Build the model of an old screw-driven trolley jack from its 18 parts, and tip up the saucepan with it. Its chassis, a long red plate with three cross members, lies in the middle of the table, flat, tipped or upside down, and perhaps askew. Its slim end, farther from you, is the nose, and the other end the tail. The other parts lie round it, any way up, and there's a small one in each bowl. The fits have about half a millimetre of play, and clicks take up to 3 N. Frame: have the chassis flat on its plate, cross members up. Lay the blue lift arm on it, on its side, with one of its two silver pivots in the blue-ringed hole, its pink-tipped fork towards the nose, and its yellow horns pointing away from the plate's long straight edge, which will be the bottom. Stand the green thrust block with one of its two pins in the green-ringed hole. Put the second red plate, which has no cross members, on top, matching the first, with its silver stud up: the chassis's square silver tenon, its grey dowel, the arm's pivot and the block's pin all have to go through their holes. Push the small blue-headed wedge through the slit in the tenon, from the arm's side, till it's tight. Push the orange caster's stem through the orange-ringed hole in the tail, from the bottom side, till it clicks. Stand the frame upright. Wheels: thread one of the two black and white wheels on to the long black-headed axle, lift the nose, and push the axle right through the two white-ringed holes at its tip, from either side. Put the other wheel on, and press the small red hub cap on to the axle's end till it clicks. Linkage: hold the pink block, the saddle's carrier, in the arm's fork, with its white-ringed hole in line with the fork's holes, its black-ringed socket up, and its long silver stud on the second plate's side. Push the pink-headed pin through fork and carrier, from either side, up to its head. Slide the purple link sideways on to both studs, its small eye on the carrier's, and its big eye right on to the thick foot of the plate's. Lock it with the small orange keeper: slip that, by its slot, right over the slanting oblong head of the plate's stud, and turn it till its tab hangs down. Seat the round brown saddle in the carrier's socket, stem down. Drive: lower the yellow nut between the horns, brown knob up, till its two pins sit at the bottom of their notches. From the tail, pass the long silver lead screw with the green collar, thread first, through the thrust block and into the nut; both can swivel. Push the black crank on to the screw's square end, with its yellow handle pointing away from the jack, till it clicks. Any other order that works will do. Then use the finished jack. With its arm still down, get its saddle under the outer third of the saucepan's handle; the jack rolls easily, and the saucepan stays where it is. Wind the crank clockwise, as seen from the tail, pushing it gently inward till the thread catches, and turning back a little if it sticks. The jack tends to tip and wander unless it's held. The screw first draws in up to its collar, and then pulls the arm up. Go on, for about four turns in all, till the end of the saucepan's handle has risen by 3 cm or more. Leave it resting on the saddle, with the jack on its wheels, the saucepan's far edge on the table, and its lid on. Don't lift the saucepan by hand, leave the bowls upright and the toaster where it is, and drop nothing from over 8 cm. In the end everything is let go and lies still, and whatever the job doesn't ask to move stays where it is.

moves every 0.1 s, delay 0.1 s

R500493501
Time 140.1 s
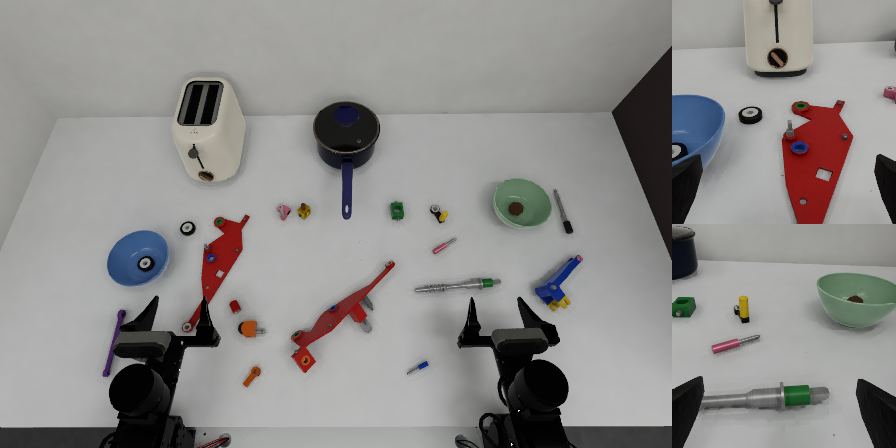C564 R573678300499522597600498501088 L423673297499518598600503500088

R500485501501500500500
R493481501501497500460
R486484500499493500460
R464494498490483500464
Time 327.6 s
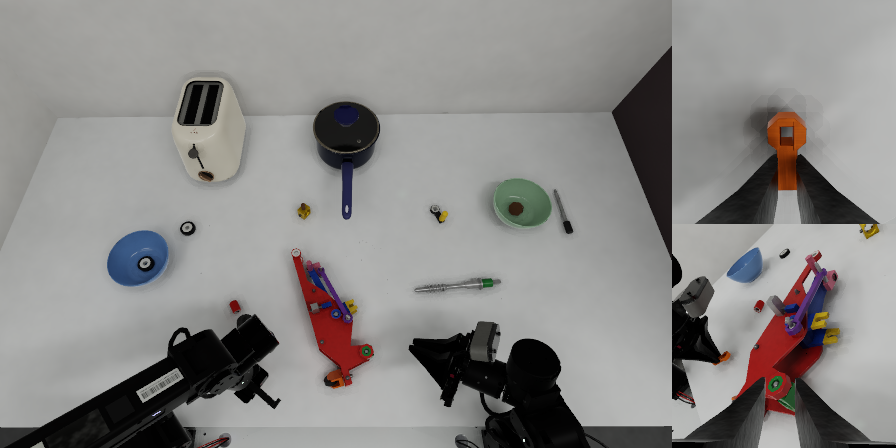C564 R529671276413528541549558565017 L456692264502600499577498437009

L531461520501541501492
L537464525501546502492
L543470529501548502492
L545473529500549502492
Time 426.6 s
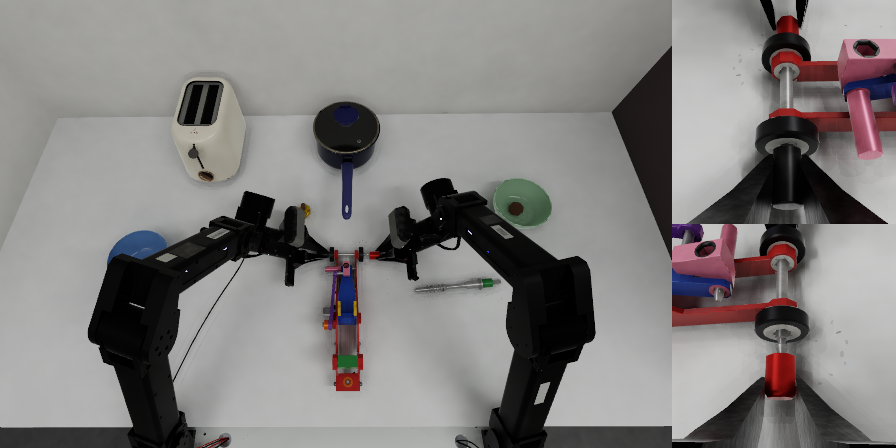C564 R519696327429569490501515599017 L491694327583555500500500400014

R495498501
R495497501
R495498501
R495498501
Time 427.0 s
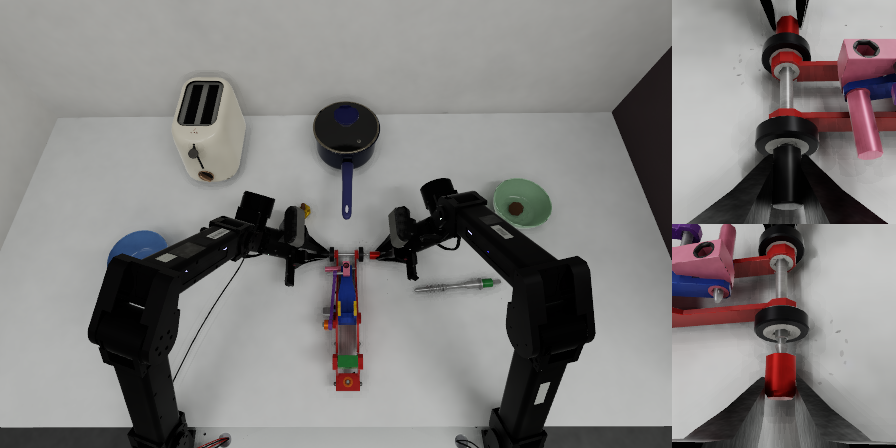C564 R519696327429569490501515599017 L491694327583555500500500400014

R495497501
R496497500
R496498500
R497498499
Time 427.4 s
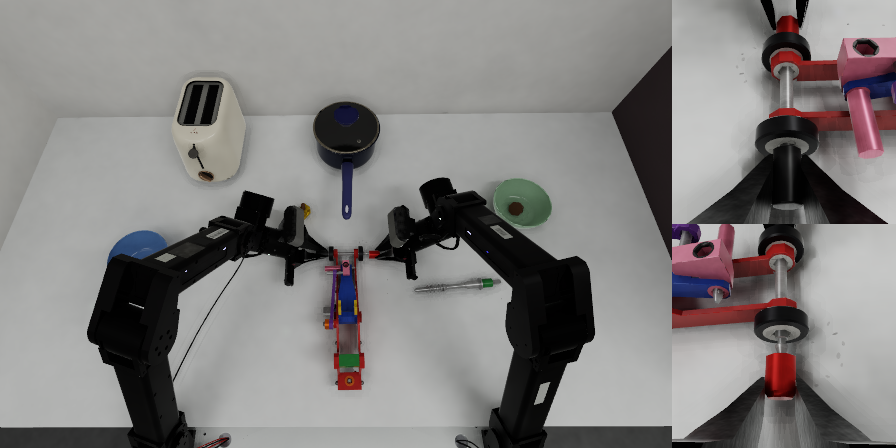C564 R518696328429570491501514599017 L490694327583555501501501400014

R497498499
R497498499
R497498499
R497498499
R498498499
R498498499
R498498499
R498498499
R498498499
R498498499
R498498499
R499498499
R499498499
R502502500
R506504500500501497490
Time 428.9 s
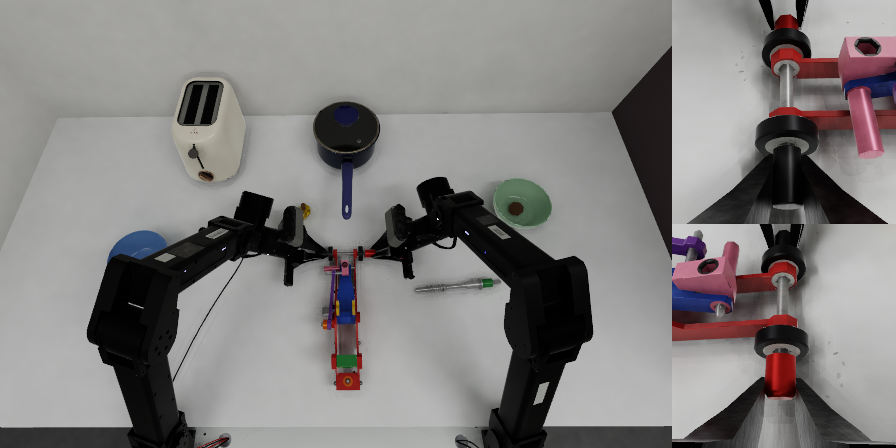C564 R516695328426567491499513599017 L490694327583555501501500400014

R507504500500501497490
R506503501500501497490
R506504501500501497490
R506503501500501497490
R505503500500501497490
R504503500500500497490
R504503500500500497490
R503503500
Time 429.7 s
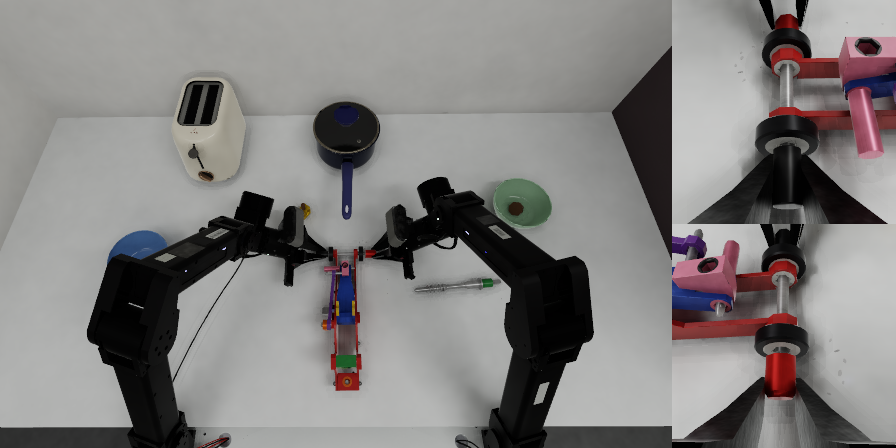C564 R516695328427568490499514599017 L490694327583555501501500400014

R502503500
R502503500
R499502501
R496502500499501498490
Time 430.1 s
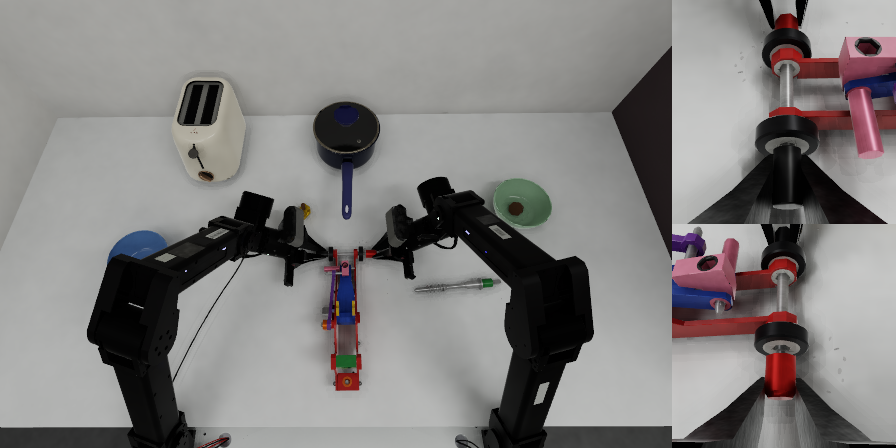C564 R516695328427568490500514599017 L490694327583555501501500400014

R494501501498501498490
R491501501
R489500501498500500490
R488500501
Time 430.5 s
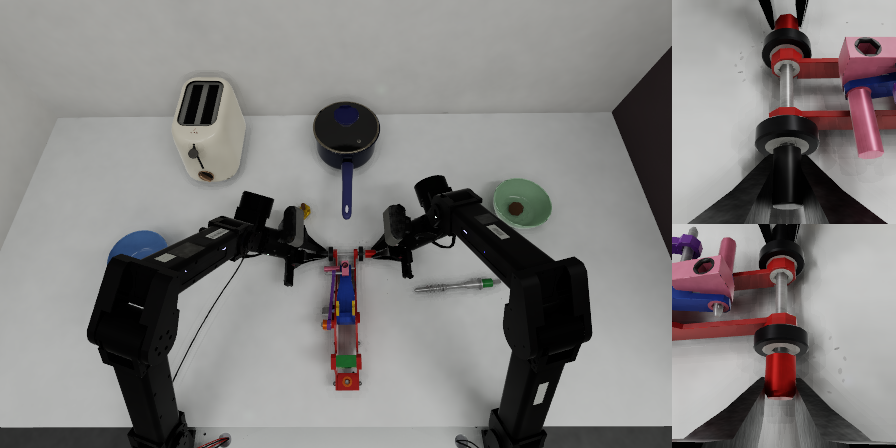C564 R515695328430570490501516599017 L490694327583555501501500400014

R489500501498500501490
R492500501
R493500500
R493500500499499503490
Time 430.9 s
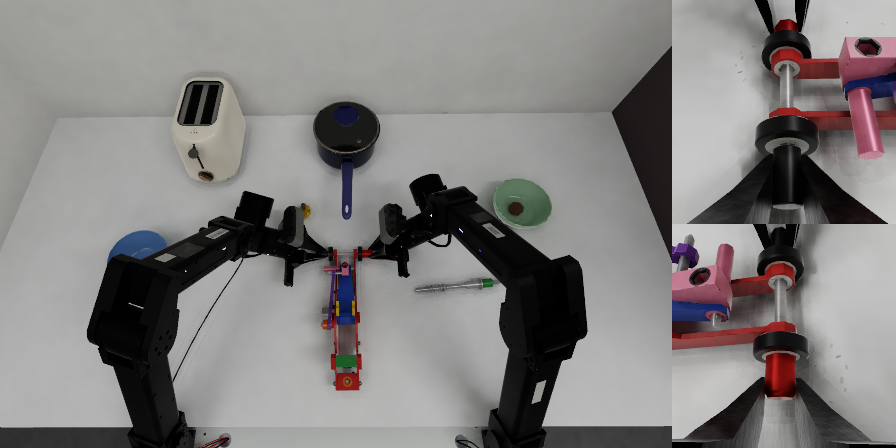C564 R514695328431571489502518598017 L490694327583555501501500400014

R493500500500499503490
R493500500500499503490
R493500500500499503490
R493500500500499503490
R493500500
R493500500
R493500500
R493500500
R493500500
R493500500
R496500500500500501490
R499500500
R500500500500500500490
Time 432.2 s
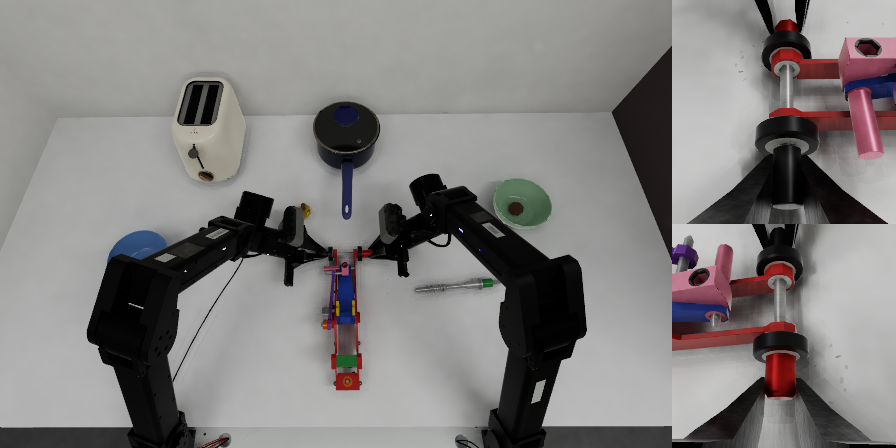C564 R514695328430571488502519598017 L490694327583556501501500400014

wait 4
R500501500500500500514
R500500500500500500512
R500500500500500500509
R502499503
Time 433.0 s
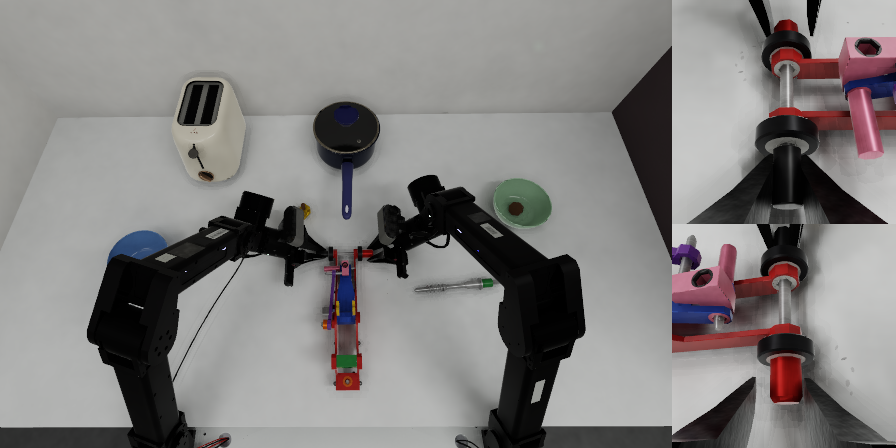C564 R514695327431571487502519598027 L490694327583556501501500400014

R502499503
R501499502
R501499502
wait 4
R504495501
R509491501
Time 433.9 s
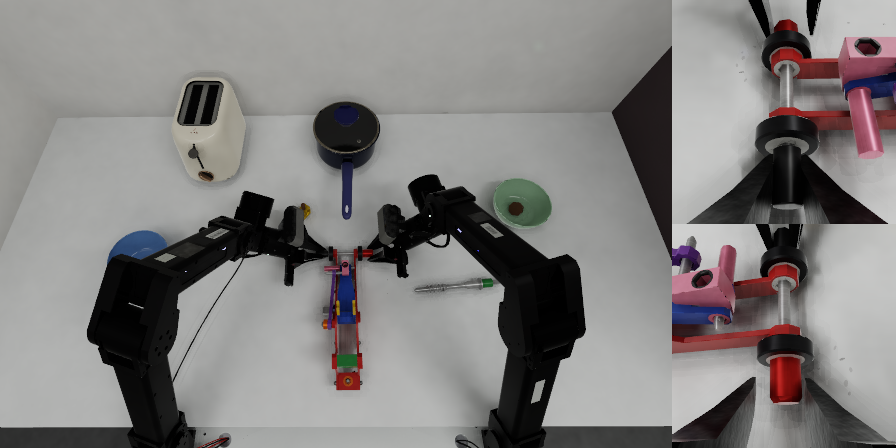C564 R514695327431571488502519598028 L490694327583556501501500400014

R521483503497506497518
R530474504493512494518
R542472509488525489510
R551477511483535486500
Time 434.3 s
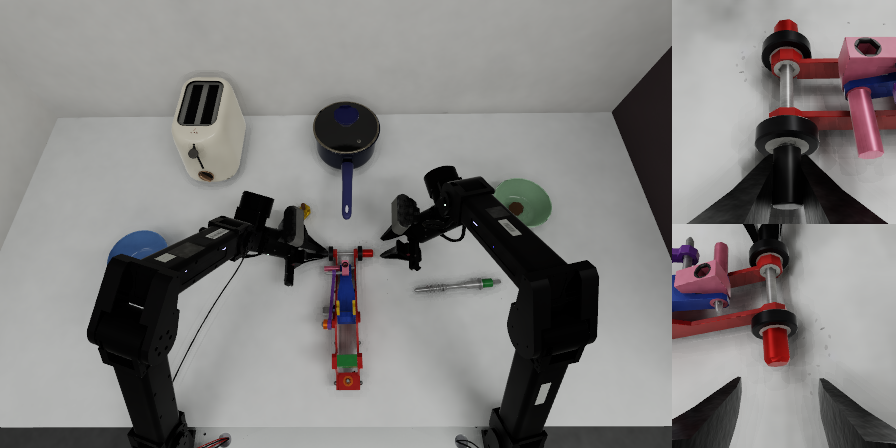C564 R523689330433574492514523596045 L490694327583556501501500400014

R555483513481541485500
R556485514481543486500
R555486514482544487500
R555487514484545488500
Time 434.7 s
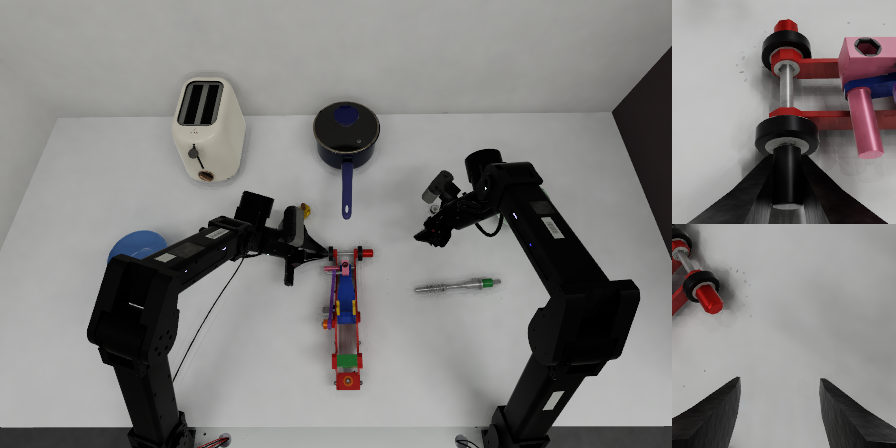C564 R546681337450587506568535564045 L490694327583556501501500400014

R555489514485546489500
R556490515487547489500
R556494516488547490500
R555497515489548491500
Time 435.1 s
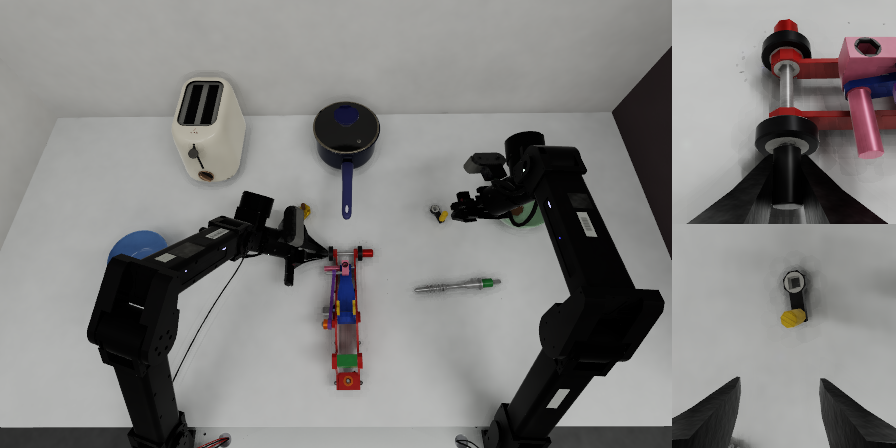C564 R565677343468593515594530517045 L490694327583556501501500400014

R555499515491548491500
R555499515492549491500
R552503515494548491500
R550508513496548491500
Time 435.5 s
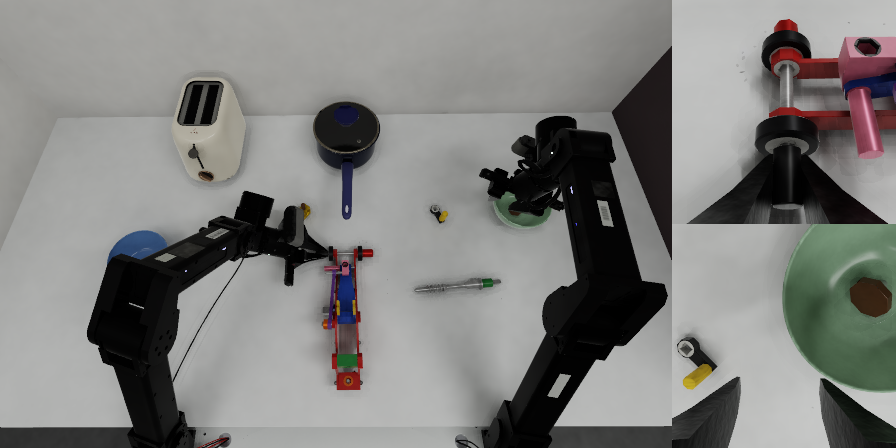C564 R587676351492598518586516451045 L490694327583555501501500400014

R538515510498541492500
R528521508500534493500
R515520507501519495500
R508517505501508497500
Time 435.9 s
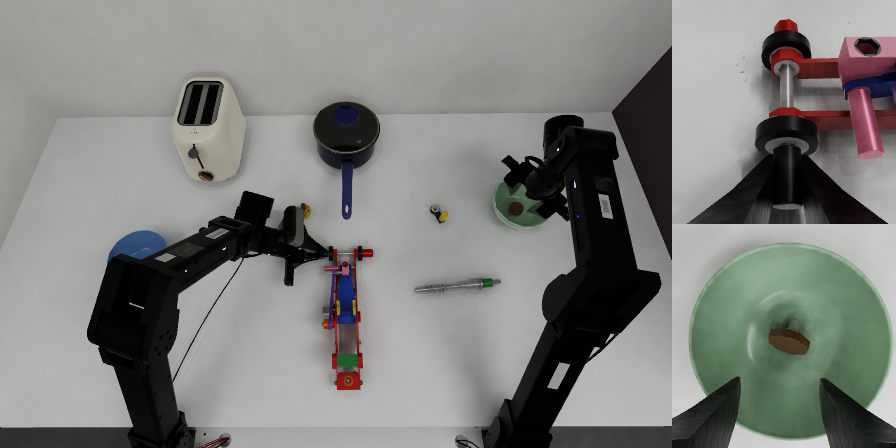C564 R598683354507598517560509420045 L490694328583555501501500400014

R504509503501503498500
R503503502
R503501501
R503501500
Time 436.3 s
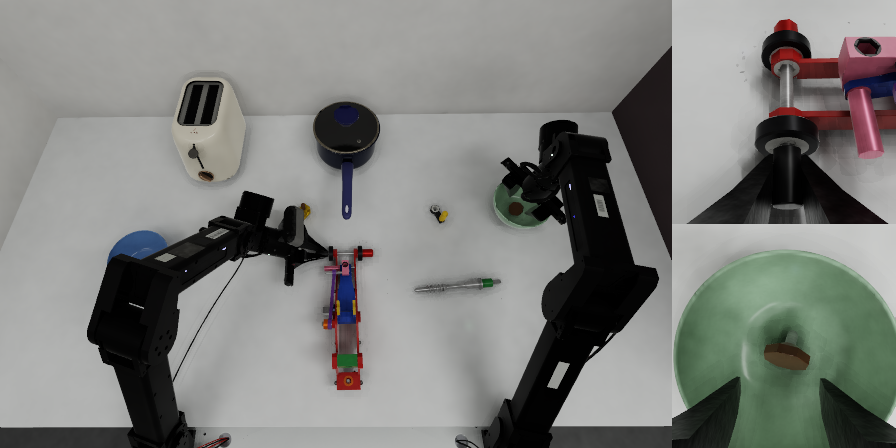C564 R598685355507598517558510419045 L490694328583555501501500400014

R503500500
R502499500
hold
hold
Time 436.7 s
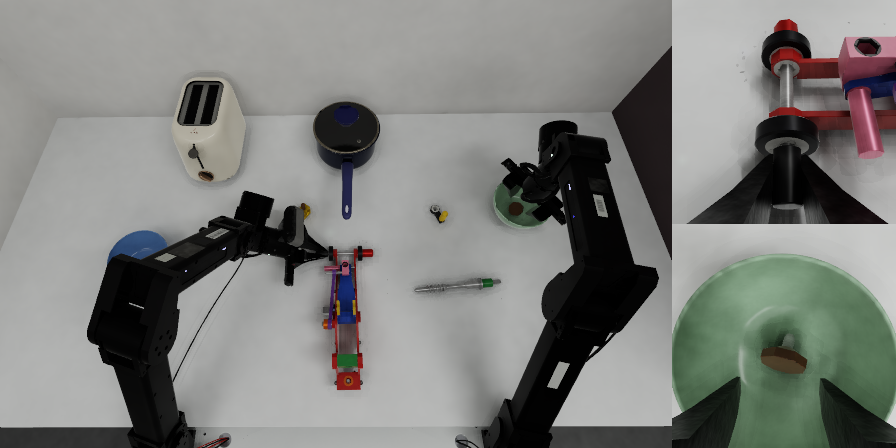C564 R599686354509598517558509419045 L490694328583555501501500400014

hold
R500500501499502500500
R500502501497505500500
R501506501493510500500
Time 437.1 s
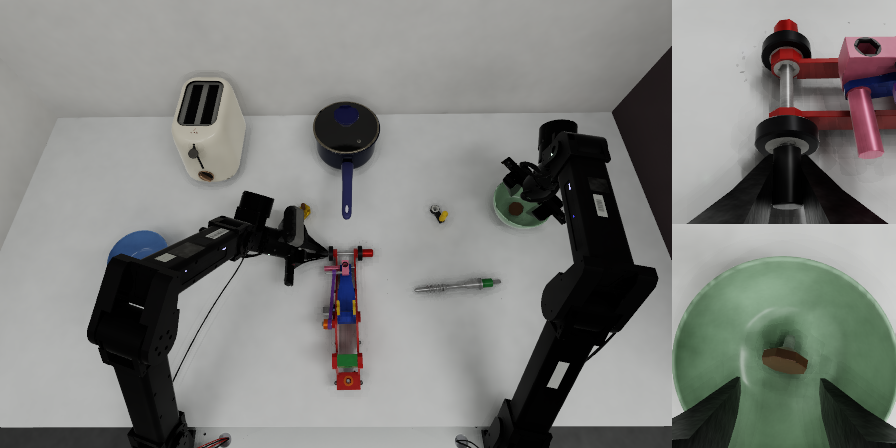C564 R599685355510598517556509417045 L490694328583555501501500400014

R501511499490515501500
R501513497490514501500
R501513496493510500500
R501511497495506500500
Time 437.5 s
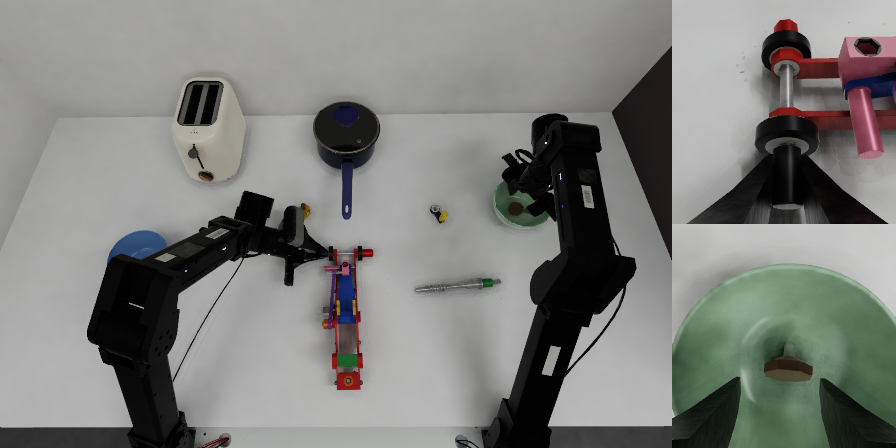C564 R599689356511599506543501410045 L490694328583555501501500400014

R501510499497503500500
R501510498
R501510498
R501508499
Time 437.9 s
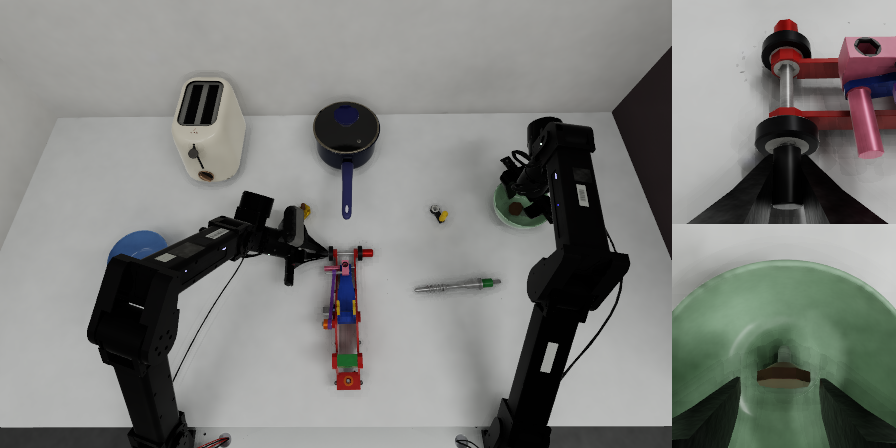C564 R599692356511599503540499409045 L490694328583555501501500400014

R501504500
R501502500
R501502500
R501502499500501500460
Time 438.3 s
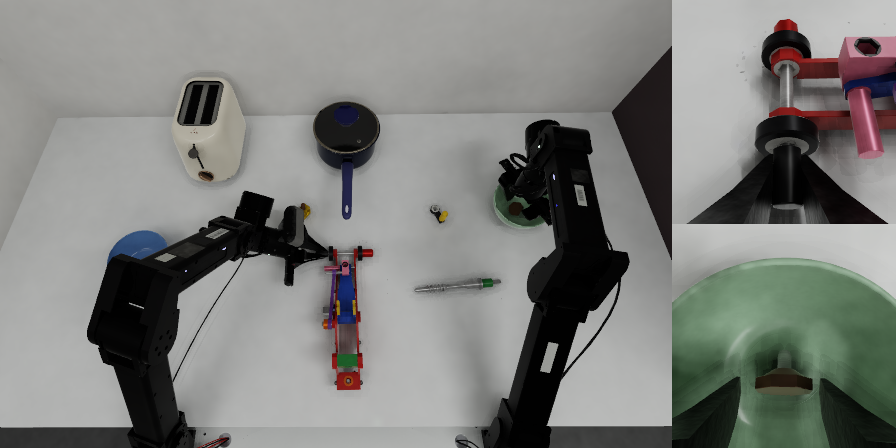C564 R599693356511599504540499409045 L490694328583555501501500400014

R501501499499501500460
R501500499500500500469
R501500499499500500470
R501501499499500500470
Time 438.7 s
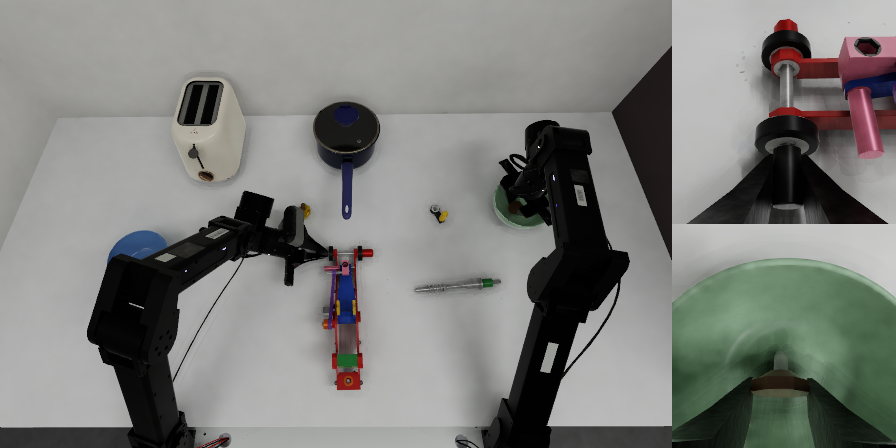C564 R599693356511599504540499408031 L490694328583555501501500400014

R501500499499500500470
R501502498
R501502499
hold
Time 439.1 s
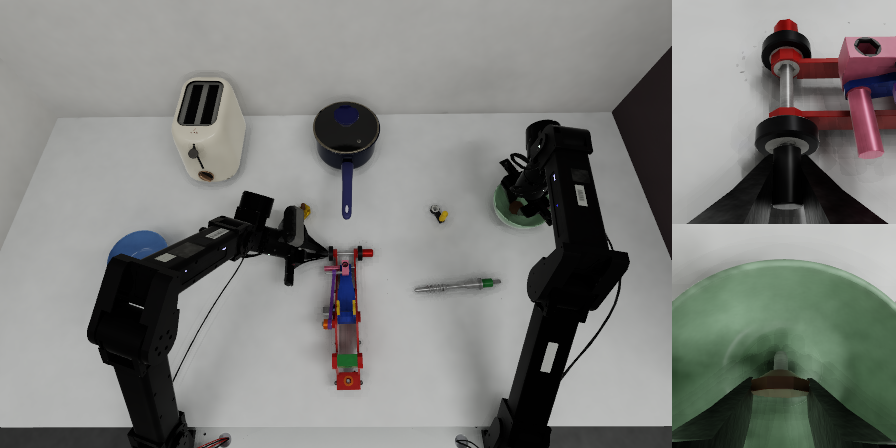C564 R600693356511599503540498408031 L490694328583555501501500400014

hold
hold
hold
R500492500
R500484499
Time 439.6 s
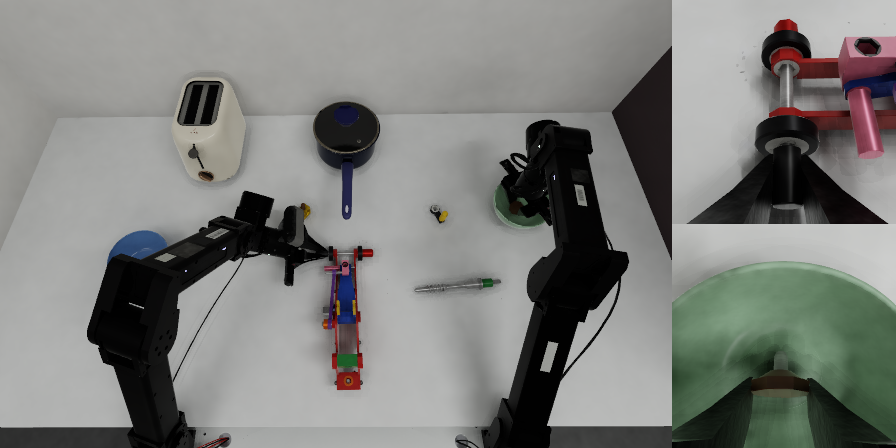C564 R600692356511599503540498408031 L490694328583555501501500400014

R496474497503502501490
R492468495505504503490
R479466492509505506490
R468466490513505509490
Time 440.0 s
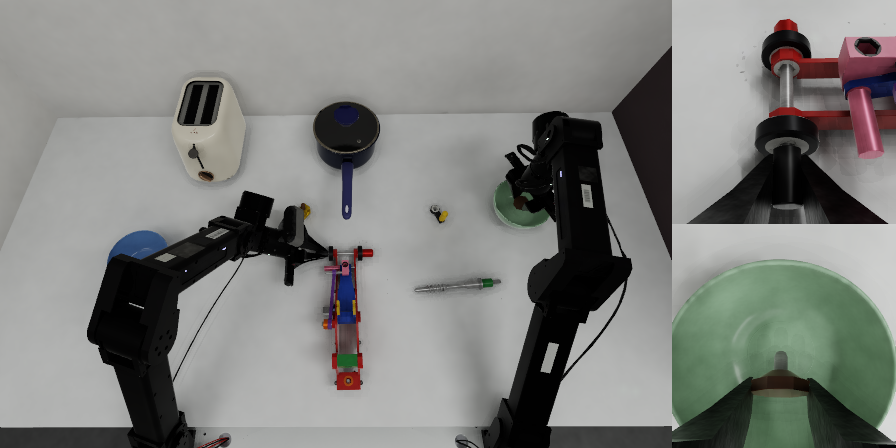C564 R598683353509599507536503407031 L490694328583555501501500400014

R454469489517504512490
R443471488518502514490
R435472486516501516490
R432474484514500518490
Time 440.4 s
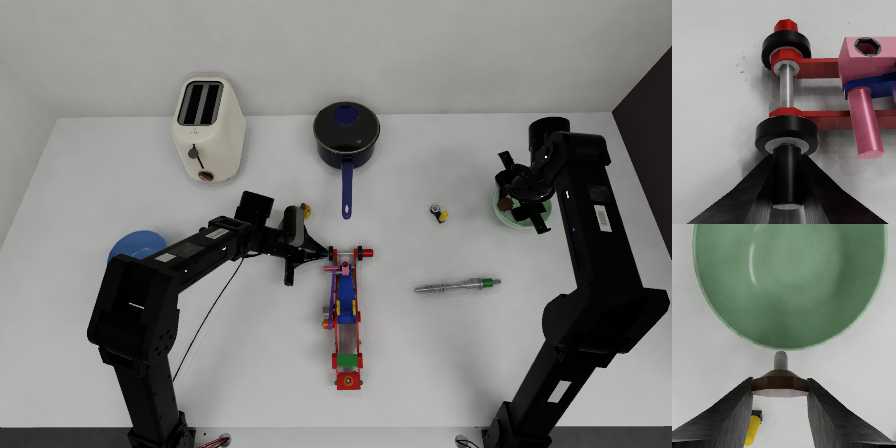C564 R581674347497598522532522408031 L490694328583555501501500400014

R430479481510498519490
R429481480507497520490
R429485478502496520490
R429488477498495520490
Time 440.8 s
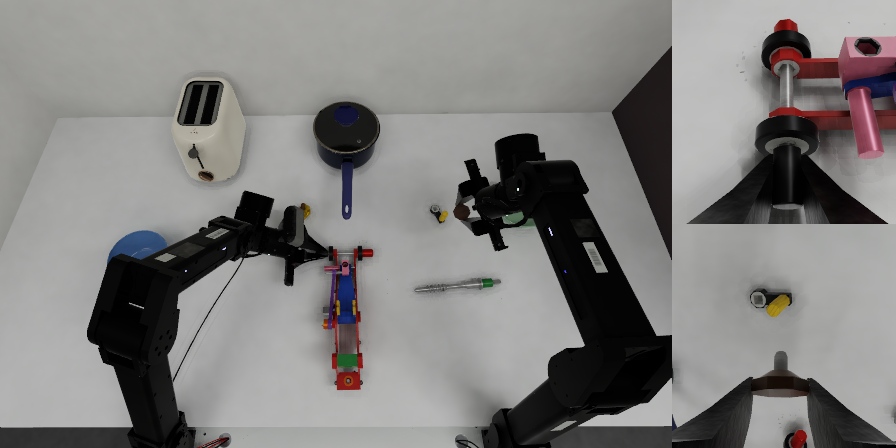C564 R551667337471591530529538412031 L490694328583555501501500400014

R429492476494494519490
R429494475491494519490
R428499473486494517490
R429504473482494516490
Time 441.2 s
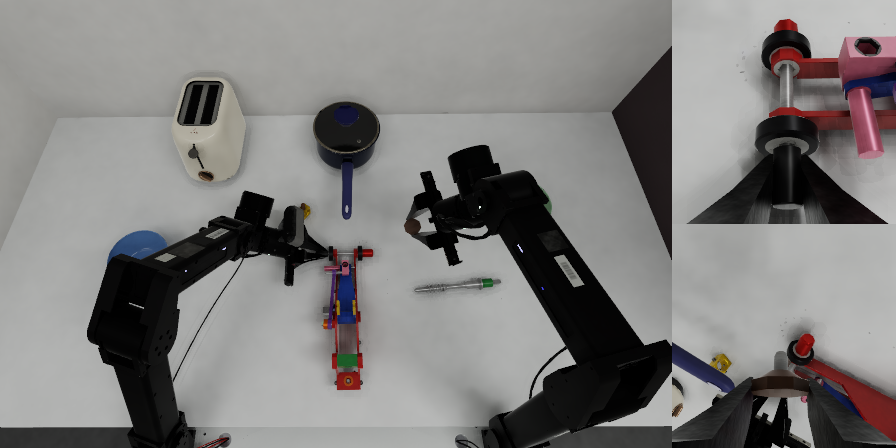C564 R525665328451586516529533410031 L490694328583555501501500400014

R434512474478495513490
R438514474475496511490
R455520481477500508490
R471524486480502506490
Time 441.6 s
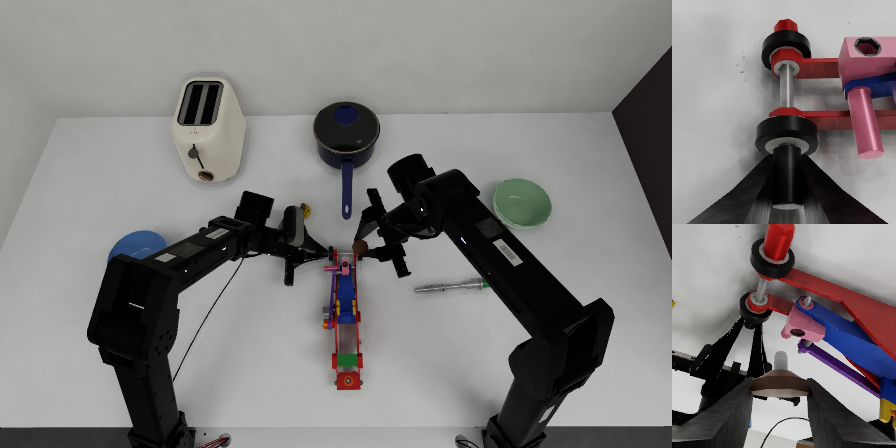C564 R504672320442581491532513406031 L490694328583555501501500400014

R487519495489503504490
R495514498496502503490
R497504499
R497498499
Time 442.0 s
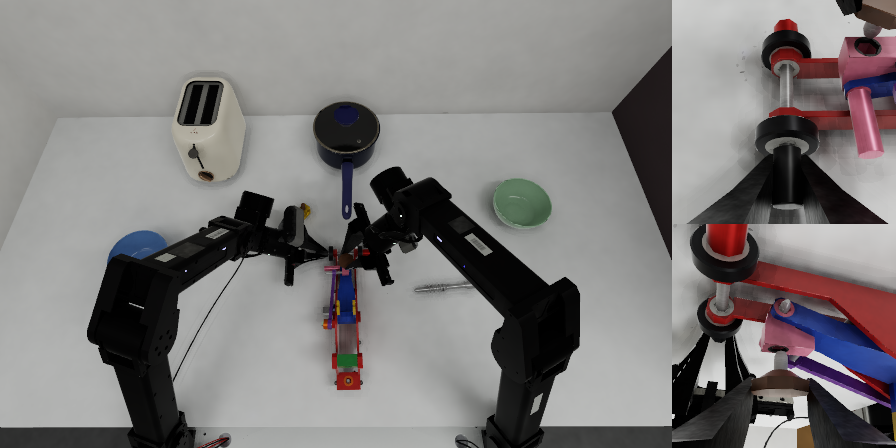C564 R499680317439578483529501404031 L490694328583555501501500400014

R498495499
R498496499
R498496498
R499497499
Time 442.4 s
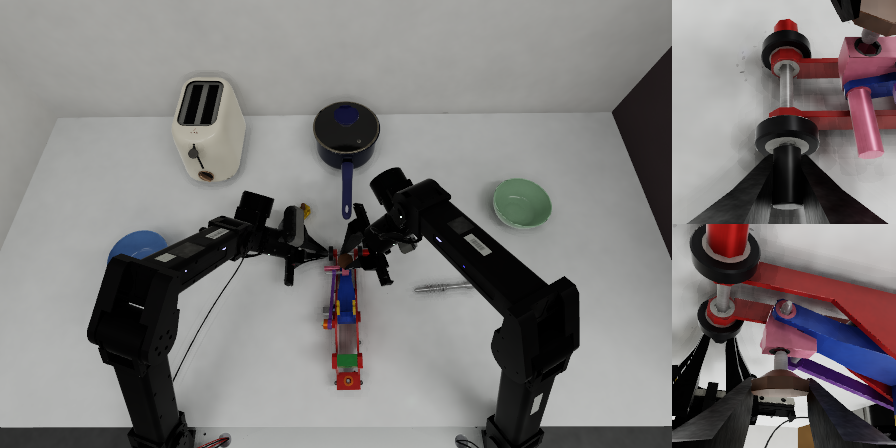C564 R499680317439577482529501404031 L490694328583555501501500400014

R499497499
R499497500
hold
hold
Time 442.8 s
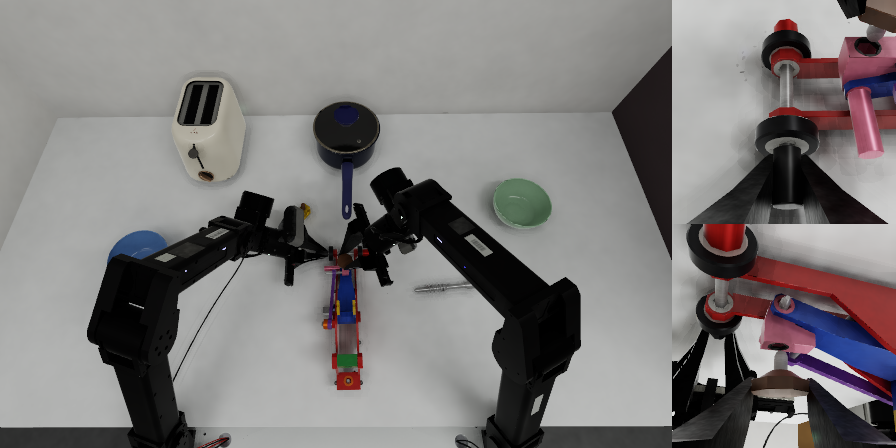C564 R499679317438576482529501404031 L490694328583555501501500400014

hold
R500500500500499501490
R499500501500498502490
R499502501500498502490
R500504500
R500507500
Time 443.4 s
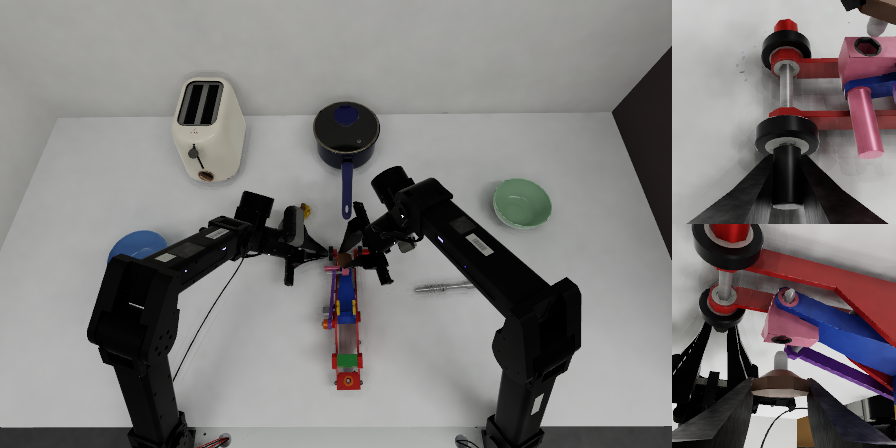C564 R498678317436575482530502405031 L490694328583555501501500400014

R500508500
R501509500
R501509500
R500509500
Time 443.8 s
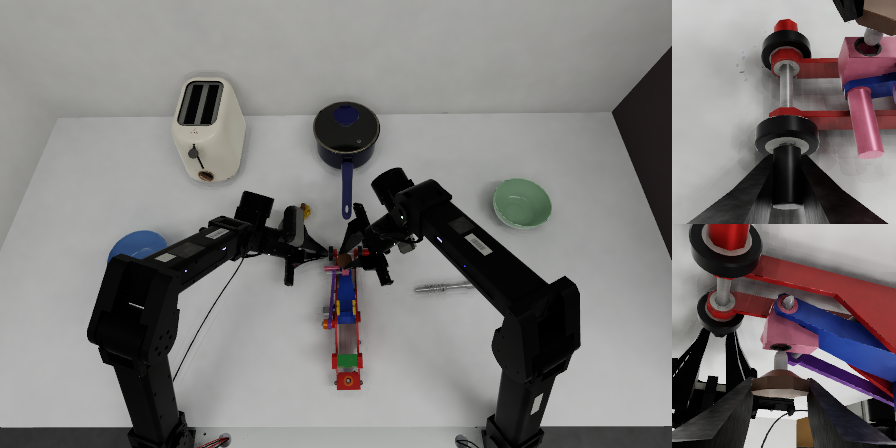C564 R498680317436575482530502405031 L490694328583555501501500400014

R500510500
R500509500
R500508500
R500506500
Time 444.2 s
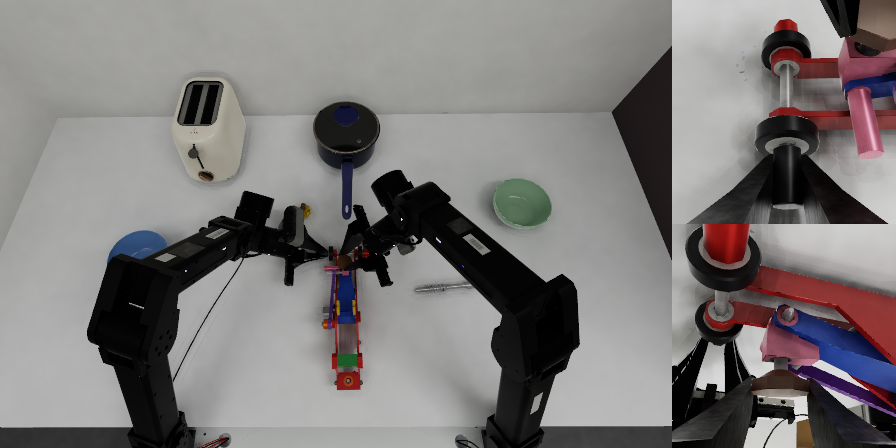C564 R498682317436575482530502405031 L490694328583555501501500400014

R500505500
R500505500
R501505500
R501503500
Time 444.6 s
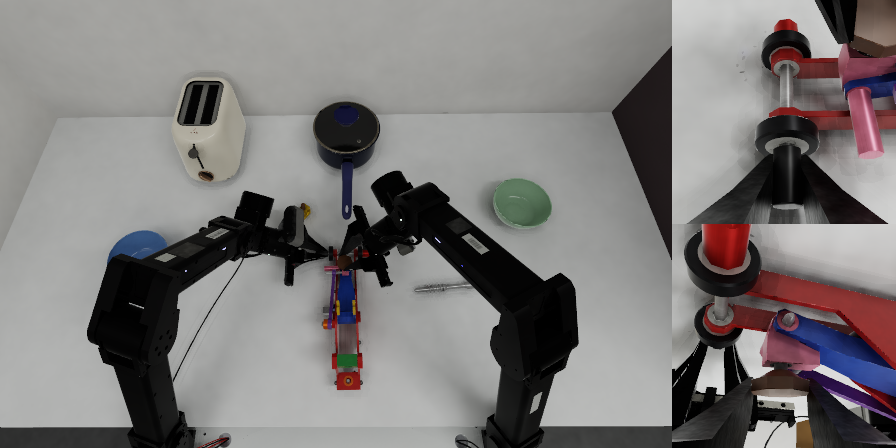C564 R498683317436575482530502405030 L490694328583555501501500400014

hold
hold
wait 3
R500500500500500500514 L500500500500500500517
R500500500500500500513 L500500500500500500517
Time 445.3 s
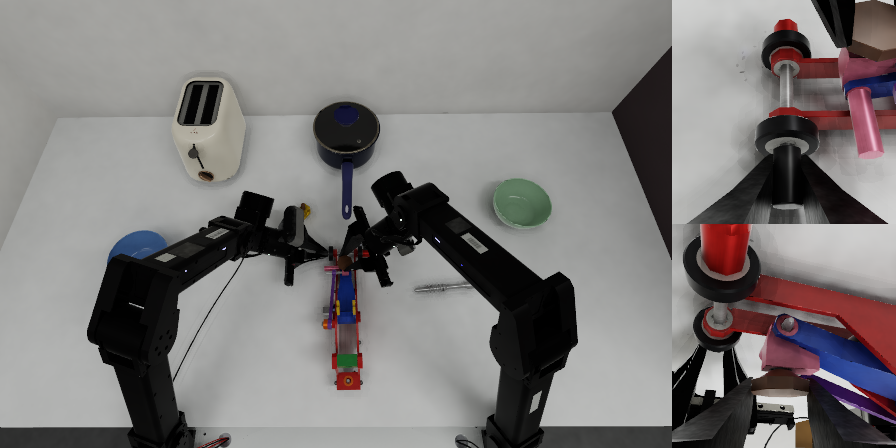C564 R499683317436575481530502405031 L490695328583556501501500400015

R500500500500500500510 L501499500500500499513
L504491502502501497500
L503492502502501497500
L503492502501500497500
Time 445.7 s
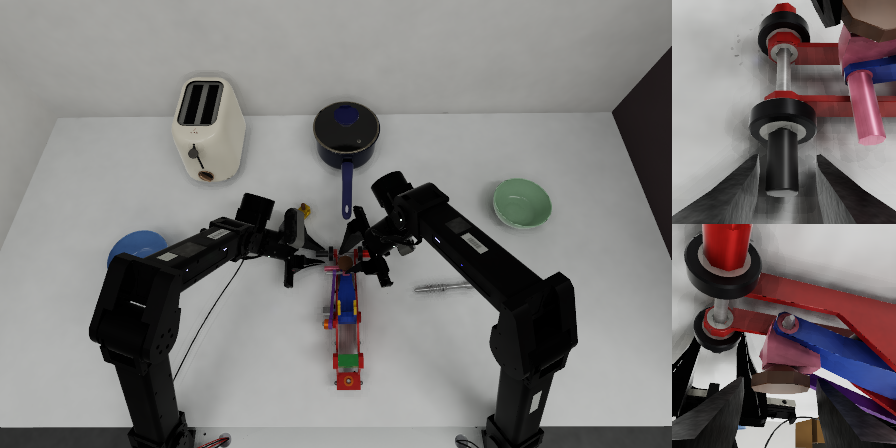C564 R499683317436575481530502405042 L489697327581558501502498400029

L503493501501501497500
L503494500
L502494500
L501496501
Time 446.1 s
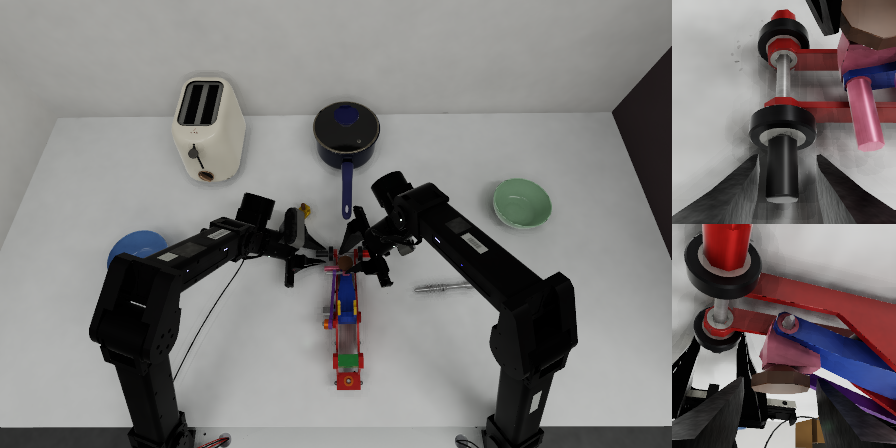C564 R499683317436575481530502405042 L490696327583556500501498400029

L501497501
hold
hold
R504496501 L494496500
R508491502 L488492500
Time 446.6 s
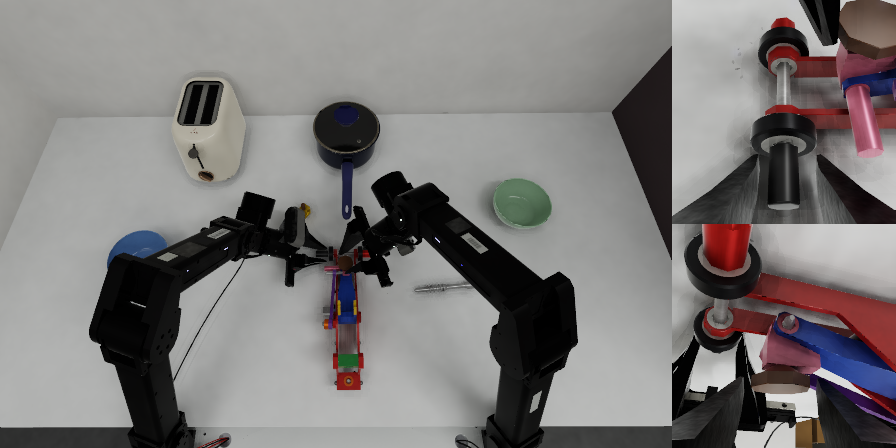C564 R499683317436575481530502405042 L490695327583556500500499400029

R516481502506497502500 L475481504497493505496
R522473502512495505500 L465473507493487510500
R523472495526489509500 L467468520486478520500
R520476487536484512500 L474469529480471527500
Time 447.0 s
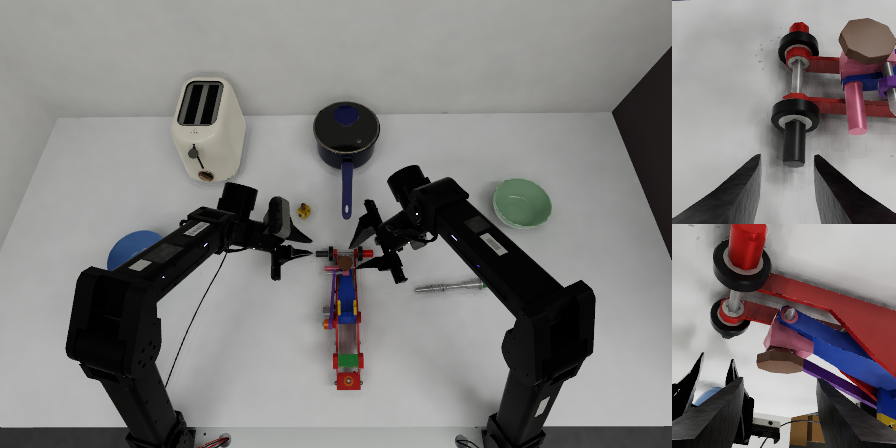C564 R507676317433573488535516408042 L480684332576565508515494401026

R515480485543481512500 L482475530479468529500
R512482484546480511500 L487484527481468528500
R511484482547480508500 L489496525484468526500
R511484482548481507500 L490499525488469525500
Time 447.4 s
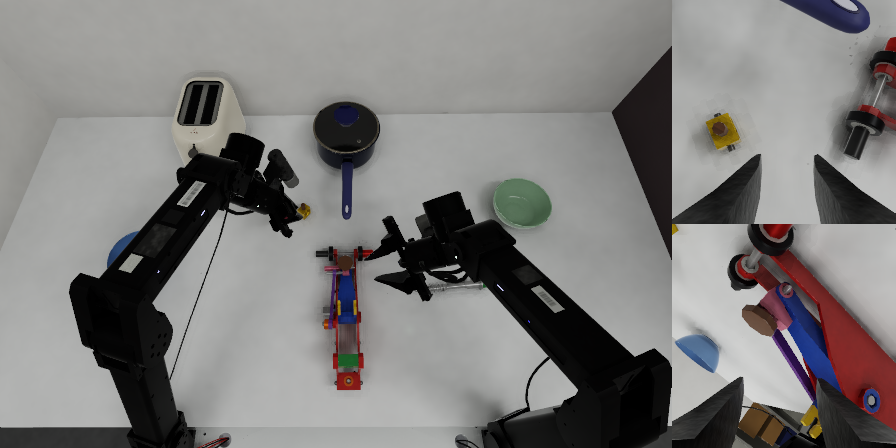C564 R513672309425566504547558434042 L477673343549586516549487414026

R511484480549482506500 L493512523493472522500
R511484479549483505500 L494525519495474520500
R511483476550484503500 L496529512497483513500
R512483475551485501500 L496525506499491507500
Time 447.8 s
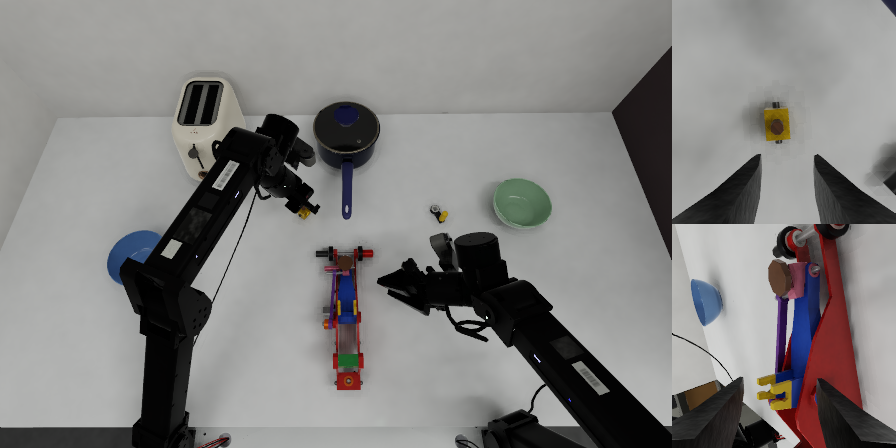C564 R519669298417551523551586494042 L477678352519596519576498435026

R513482473549487499500 L496513504500496503500
R513482472547489498500 L496507505
R513483473541491498500 L497504504
R513484475536494498500 L497504503
